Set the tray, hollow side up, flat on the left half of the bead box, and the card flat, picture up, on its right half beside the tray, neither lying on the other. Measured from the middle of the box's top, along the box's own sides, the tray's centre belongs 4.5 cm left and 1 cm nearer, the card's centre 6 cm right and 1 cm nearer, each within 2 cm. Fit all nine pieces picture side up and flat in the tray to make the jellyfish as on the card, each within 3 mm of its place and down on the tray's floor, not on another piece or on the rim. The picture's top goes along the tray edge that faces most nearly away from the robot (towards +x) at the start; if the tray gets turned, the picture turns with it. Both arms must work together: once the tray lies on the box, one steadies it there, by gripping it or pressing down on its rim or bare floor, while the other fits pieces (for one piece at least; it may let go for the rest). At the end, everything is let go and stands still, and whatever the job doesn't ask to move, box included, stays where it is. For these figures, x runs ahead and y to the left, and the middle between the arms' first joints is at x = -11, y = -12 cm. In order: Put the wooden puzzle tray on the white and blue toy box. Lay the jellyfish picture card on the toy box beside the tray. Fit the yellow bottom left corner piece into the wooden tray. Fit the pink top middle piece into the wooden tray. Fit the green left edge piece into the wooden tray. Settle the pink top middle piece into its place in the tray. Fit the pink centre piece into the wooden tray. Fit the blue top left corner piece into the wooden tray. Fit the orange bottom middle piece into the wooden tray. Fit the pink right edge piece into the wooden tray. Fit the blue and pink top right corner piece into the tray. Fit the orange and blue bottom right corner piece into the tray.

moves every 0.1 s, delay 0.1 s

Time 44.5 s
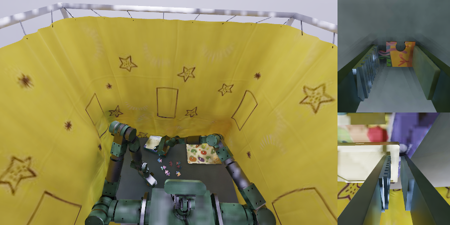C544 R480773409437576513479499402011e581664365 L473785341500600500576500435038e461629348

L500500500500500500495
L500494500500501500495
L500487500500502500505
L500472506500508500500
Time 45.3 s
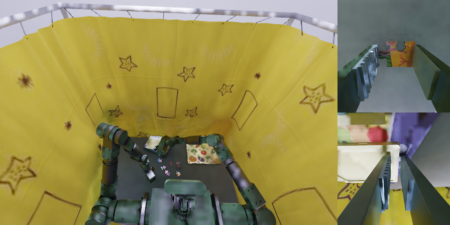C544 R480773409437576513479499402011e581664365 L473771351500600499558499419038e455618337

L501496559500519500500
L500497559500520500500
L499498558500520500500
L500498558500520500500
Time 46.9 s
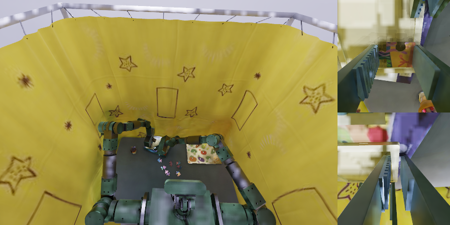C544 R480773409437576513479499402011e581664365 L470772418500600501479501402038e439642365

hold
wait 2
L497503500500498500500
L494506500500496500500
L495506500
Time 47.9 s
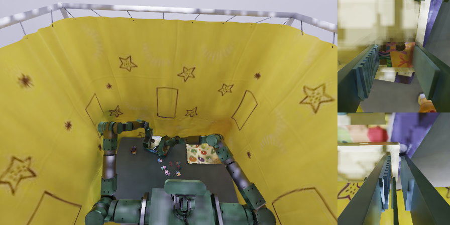C544 R480773409437576513479499402011e581664365 L467774418499600501482500402038e438643366

hold
L500500500500500500514
L500500500500500500508
hold
hold
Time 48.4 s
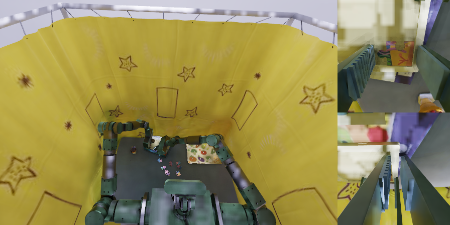C544 R480773409437576513479499402011e581664365 L467774418499600501482500402048e438643366

hold
hold
R500499500500500500507 L500500500500500500514
R500499500500500500507 L500499500500500500514
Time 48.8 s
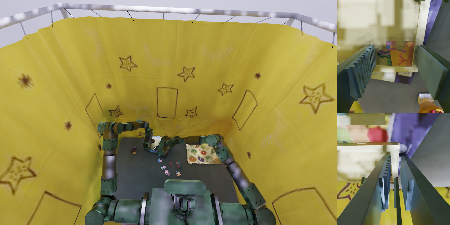C544 R480773409437576513479499402011e581664365 L467774418499600501482500402047e438643366

R501492500
R501484500
R514471498500504499500 L501496500
R528462495500508499500 L502491500500501500500
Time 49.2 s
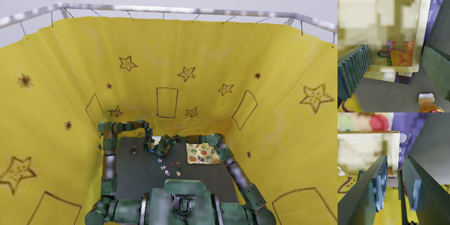C544 R481769409437577514478499403018e581659363 L467774418499600501482500402060e437643366

R544458495500515497500e510437465 L511486498500517500500
R556458494499522496500e501431449 L520482496500533500500
R563466497500523495500 L528488488500541499500
R567474500499524495500 L533495479500546499500
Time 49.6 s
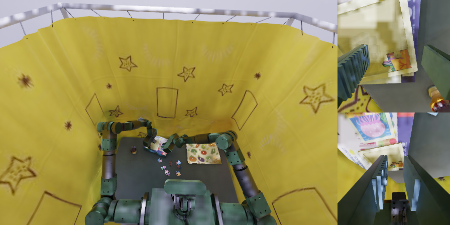C544 R501752406446580528453499412018e584634347 L473769416500600500450500414060e437642365

R569478501498524496500 L533499475500547500500
R570482501498523496500 L532500475500547500500
R569481502498523497500 L532501474500547500500
R569482500497524497500 L532502474500547500500
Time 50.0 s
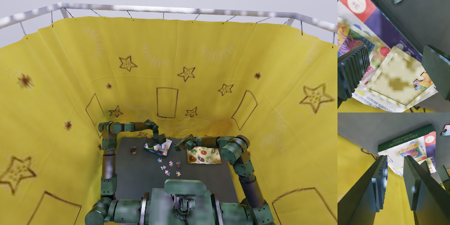C544 R531744405464584541424499435018e582619328 L487768406501600501405501469060e436642365

R569482500497524497500 L532502474500547500500
R569482500497524498500 L532502474500547500500
R569483500496524498500 L532501474499548500500
R569483500496524498500 L532501474499548500500
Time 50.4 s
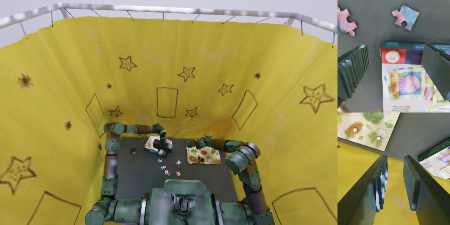C544 R562737405484588546406500467018e583612316 L501768394501600501409501542060e439646367

R561484499497521499500e513491489 L532505474500547500500
R554486499497518500500e516492494 L532507475500547500500
R537491500497512500500 L523516482500542500500
R521495500498508500500 L514524488500536500500
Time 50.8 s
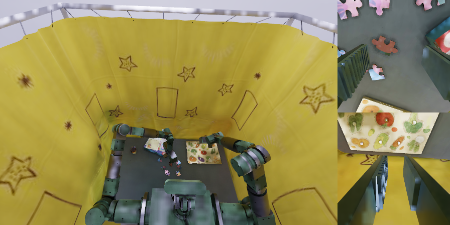C544 R585732404498590544400501494018e587609311 L513770384501600500454500589060e444651369

R510498500500504500500 L506520493500524500500
R502499500 L501513498499514500500
Re508498501 L500508500500507500500
Re510498502 L500506500
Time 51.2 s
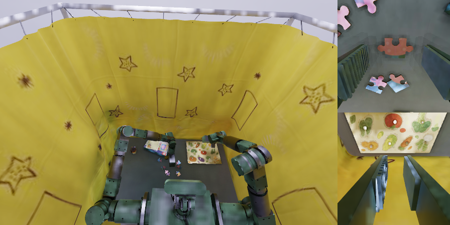C544 R591731404501591542400500502018e588608311 L517778381500600500494500600060e447659373

L500503500
hold
hold
hold
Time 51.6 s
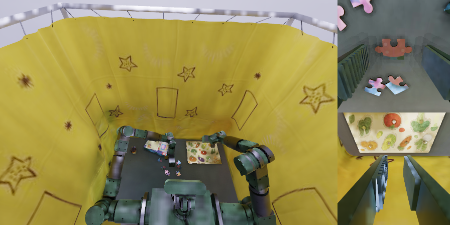C544 R591730404501591542400500502018e590608311 L517779382501600500494500600060e447660373

hold
L501503500
L501505499
L501509499
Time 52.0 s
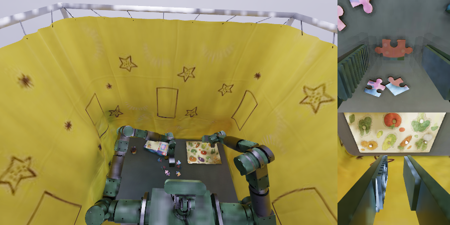C544 R591730404501591543400500502018e590608311 L517780381501600500494500600060e448660373

L501513499500501500500
L501511499
L500507500
L500503500
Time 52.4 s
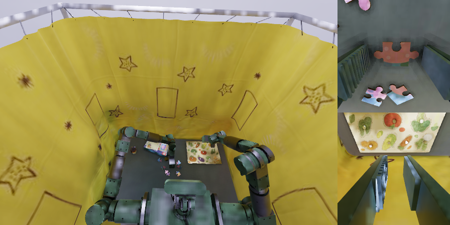C544 R591730404501591542400500502018e590608311 L517784381500600500495500600060e449662374

hold
hold
hold
L500500500500500500483
L500500500500500500483
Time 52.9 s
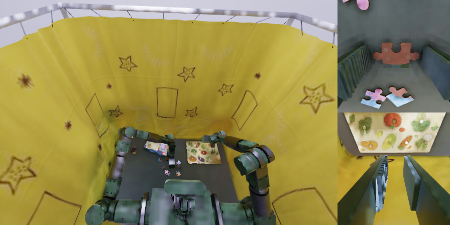C544 R591730404501591542400500502018e590608311 L517785381500600500495500600055e449663374

L500500500500500500494
L500500500500500500495
L500494500500498500495
L500488500500497500505
L498474504500483500500
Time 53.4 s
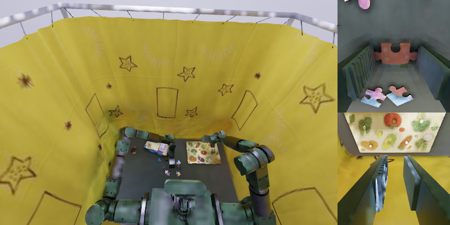C544 R591730404501591542400500502018e590608311 L517784381501600500493500600049e449662373

L495462508500469501500
L484467524500462501500
L473477539501458500500
L468486545501456500500
